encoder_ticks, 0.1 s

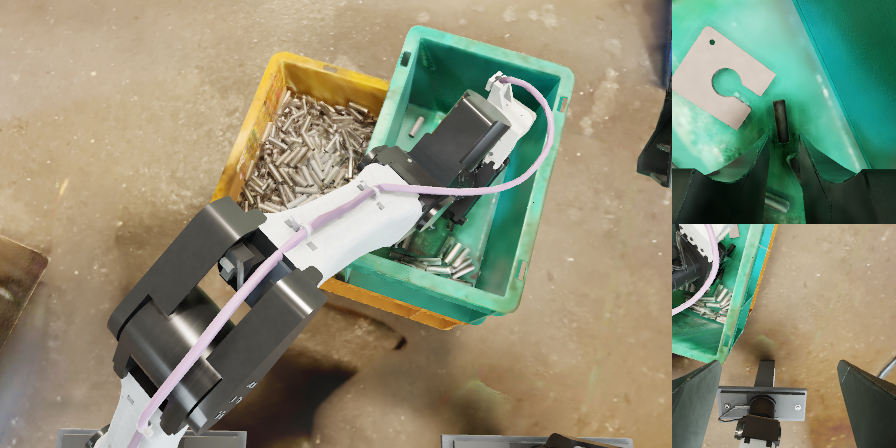R joints -11 86 111 -88 -6 -11, 275 -273 511, 46 2 -89, 2 -100 -1, 87. L joints -45 126 82 -8 7 -6, 349 -153 202, 36 -52 -77, -70 -70 15, 21. Camera 104 8 907, 27 1 -96, 2 -100 -1
1924,3030,3315,1045,1980,1926,87,1534,3476,2985,1958,2123,1985,21

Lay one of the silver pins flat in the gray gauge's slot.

1924,3030,3315,1045,1980,1926,87,1534,3487,2986,1958,2124,1984,17
